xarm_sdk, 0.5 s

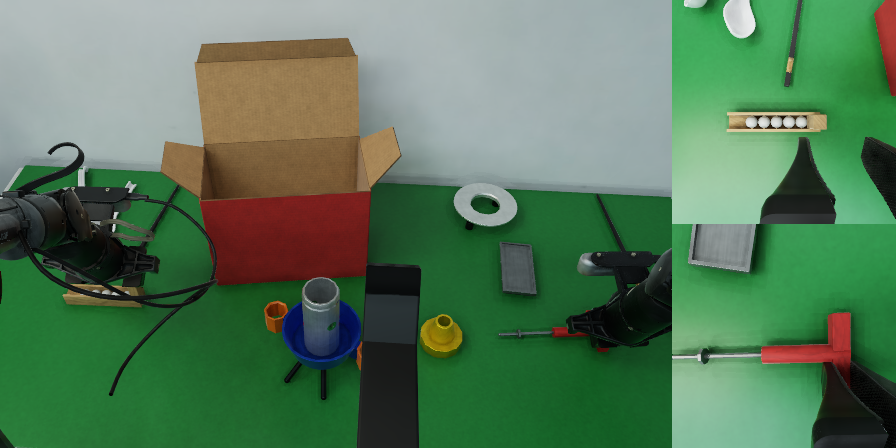R 329 -342 24, 35 2 -94, 9 -100 1, 14. L 353 335 93, 44 -1 -90, -2 -100 0, 46. Camera -196 11 752, 71 3 -70, 5 -100 0
right.set_servo_cartesian([328.9, -341.7, 24.5, 179.4, -20.3, 5.1])
right.set_gripper_position(115)
left.set_servo_cartesian([353.1, 334.9, 93.4, -179.9, -26.1, -1.2])
left.set_gripper_position(389)

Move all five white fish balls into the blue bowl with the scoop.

right.set_servo_cartesian([326.5, -343.1, 20.4, 179.4, -20.4, 4.2])
right.set_gripper_position(304)
left.set_servo_cartesian([353.2, 334.9, 93.5, -179.9, -26.1, -1.2])
left.set_gripper_position(386)
